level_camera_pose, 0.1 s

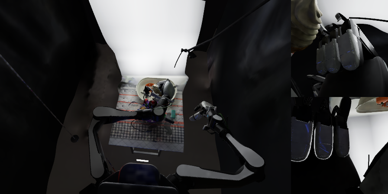R 335 1036 492, -75 61 27, -50 -25 -83, 70, tips 33 120 73, 36 24 80, 22 74 7, 37 72 -7, 50 71 -23. L 90 894 585, -21 85 48, 56 -30 77, 45, tips 23 -106 80, 23 -34 82, 19 -76 9, 34 -74 0, 49 -77 -18. Camera 1162, 1 86 52, 100 -1 0
R584759373425561527450475417070t500500500i500500500m500500500r500500500l500500500 L522724396479585548556470577045t500500500i500500500m500500500r500500500l500500500

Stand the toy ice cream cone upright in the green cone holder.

R584759373425561527450475417076t500499500 L529725387467575557570479569000
